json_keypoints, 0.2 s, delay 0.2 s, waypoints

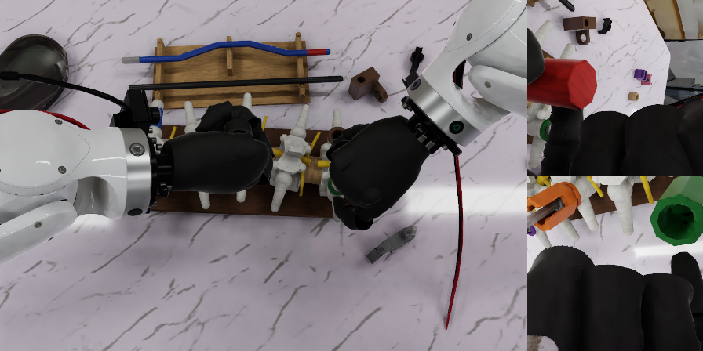R 358 -105 118, 9 -2 -100, 46 -89 6, 43, tips -26 -113 211, -14 -166 206, -24 -125 103, -9 -127 94, 10 -120 89. L 406 35 178, 68 -6 -73, -8 -100 1, 19, tips -1 146 194, 2 164 186, -15 136 94, 0 135 82, 16 127 79. Camera 151 -2 700, 35 2 -93, 0 -100 -2
{"right": {"points": [347.2, -103.2, 237.4, 343.8, -77.5, 116.1, 372.8, -133.3, 119.8], "thumb": [-26.3, -112.7, 211.2], "index": [-14.3, -165.7, 205.8], "middle": [-24.2, -124.9, 103.2], "ring": [-8.6, -126.9, 94.0], "little": [9.8, -120.1, 89.2]}, "left": {"points": [324.9, 42.7, 265.6, 404.5, 15.8, 177.8, 407.7, 54.8, 177.4], "thumb": [-0.8, 145.8, 193.5], "index": [2.1, 164.4, 186.3], "middle": [-14.8, 135.7, 93.9], "ring": [0.3, 135.5, 82.4], "little": [15.9, 126.5, 79.4]}}

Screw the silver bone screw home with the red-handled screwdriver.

{"right": {"points": [347.6, -103.0, 238.4, 343.6, -76.3, 117.1, 373.5, -133.7, 120.8], "thumb": [-26.1, -112.8, 211.2], "index": [-13.2, -164.2, 205.1]}, "left": {"points": [334.3, 71.3, 263.8, 403.7, 26.8, 176.0, 412.6, 45.7, 176.0], "thumb": [-1.4, 145.5, 193.9], "index": [2.1, 164.5, 186.4]}}
